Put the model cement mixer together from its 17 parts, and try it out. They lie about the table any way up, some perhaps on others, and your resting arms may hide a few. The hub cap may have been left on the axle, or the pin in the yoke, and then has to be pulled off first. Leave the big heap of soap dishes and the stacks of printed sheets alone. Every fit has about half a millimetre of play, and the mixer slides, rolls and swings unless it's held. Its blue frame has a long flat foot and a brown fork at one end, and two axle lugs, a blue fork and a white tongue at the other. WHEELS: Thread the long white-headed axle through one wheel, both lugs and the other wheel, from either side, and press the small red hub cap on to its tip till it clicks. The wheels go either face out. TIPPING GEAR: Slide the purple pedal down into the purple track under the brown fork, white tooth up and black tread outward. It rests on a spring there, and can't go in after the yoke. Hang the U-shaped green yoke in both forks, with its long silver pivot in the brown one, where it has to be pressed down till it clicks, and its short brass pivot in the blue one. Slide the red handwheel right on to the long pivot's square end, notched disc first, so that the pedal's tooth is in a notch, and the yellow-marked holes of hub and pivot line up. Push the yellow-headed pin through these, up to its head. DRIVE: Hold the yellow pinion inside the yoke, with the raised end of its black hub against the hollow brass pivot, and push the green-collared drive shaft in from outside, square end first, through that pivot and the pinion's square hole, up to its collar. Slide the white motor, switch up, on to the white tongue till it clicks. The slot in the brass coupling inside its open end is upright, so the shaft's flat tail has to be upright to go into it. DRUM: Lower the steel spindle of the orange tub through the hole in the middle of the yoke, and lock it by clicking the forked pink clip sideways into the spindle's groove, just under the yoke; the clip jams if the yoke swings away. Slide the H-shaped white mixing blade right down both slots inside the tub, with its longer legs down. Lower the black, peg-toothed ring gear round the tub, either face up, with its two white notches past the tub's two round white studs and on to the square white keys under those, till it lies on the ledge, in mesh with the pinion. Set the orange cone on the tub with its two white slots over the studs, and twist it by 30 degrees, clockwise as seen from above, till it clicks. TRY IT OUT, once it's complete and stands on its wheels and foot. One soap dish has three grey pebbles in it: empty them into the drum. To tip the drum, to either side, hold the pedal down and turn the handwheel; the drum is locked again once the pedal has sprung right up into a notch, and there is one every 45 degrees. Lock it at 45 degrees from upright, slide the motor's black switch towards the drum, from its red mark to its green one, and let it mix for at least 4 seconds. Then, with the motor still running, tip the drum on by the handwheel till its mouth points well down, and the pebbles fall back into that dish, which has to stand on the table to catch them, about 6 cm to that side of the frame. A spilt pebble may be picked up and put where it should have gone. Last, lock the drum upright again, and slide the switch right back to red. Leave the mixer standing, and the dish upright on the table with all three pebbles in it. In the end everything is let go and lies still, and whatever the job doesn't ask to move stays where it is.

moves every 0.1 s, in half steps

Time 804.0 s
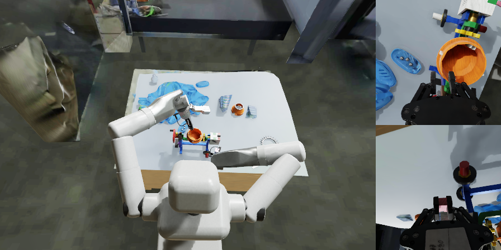C560 R539791360510589544403498526012e605697324 L503765397526596505520500402021e430680342

R455496493503490497490 Le508490497
R453498500503492500490 L497498503
R438498505503492500490 L500498503
R424500502503488500490e416472545
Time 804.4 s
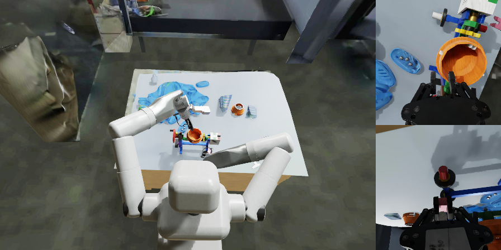C560 R528790359507588546402498520012e594694331 L503765397526596505520500402021e431679341

R452500501503492500490e436462527
R459498517504492496490
R451502525503490497490
R443502526503490500490
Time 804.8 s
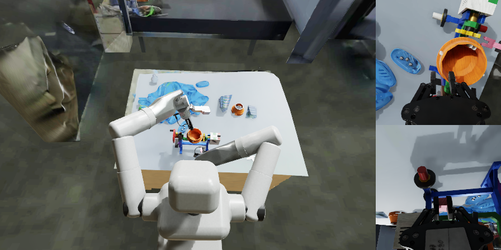C560 R518791362505587548401499513012e582690337 L503765397526596506520500402021e431679341

R455504518503492500490e451484514
R467504518501494499490e456478508
R478500523503496497490
R484502523503496500490
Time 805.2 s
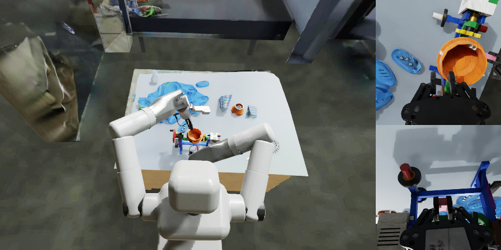C560 R512791366504587549400499509012e574689339 L503765397526596506520501402021e431679341

R485502516
R490502510e483488500
R490502510e480486501
R492500514501498499490
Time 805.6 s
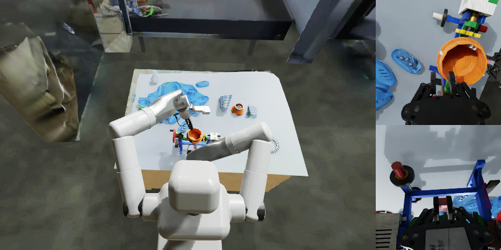C560 R509792368503587549400499508012e572688339 L503765397526596506519501402021e431679341

R492500512
R493502510501496499490
R495502506
hold
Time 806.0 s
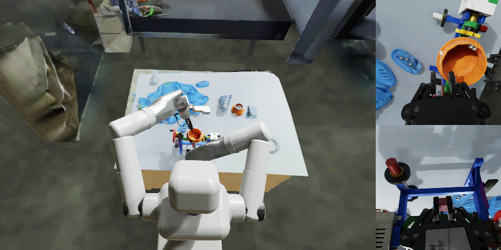C560 R508792370502587550400499506012e570687339 L503765397526596506519501402021e431679341

hold
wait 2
L504516501501498501500
L507530501500494503500
L507528498
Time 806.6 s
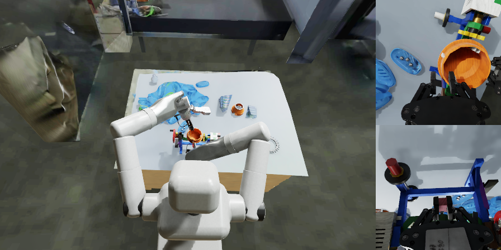C560 R508792370502587550400499506012e570688339 L503768397525597507522501402021e432680342

L507524498
L507522501
L507522498
L506518500
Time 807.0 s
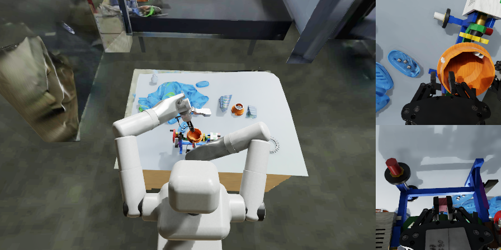C560 R508792370502587550400499506012e570688339 L504772398524597506522501402021e433683343

L504514501
L506514500
L506514500
L506512500499500499495
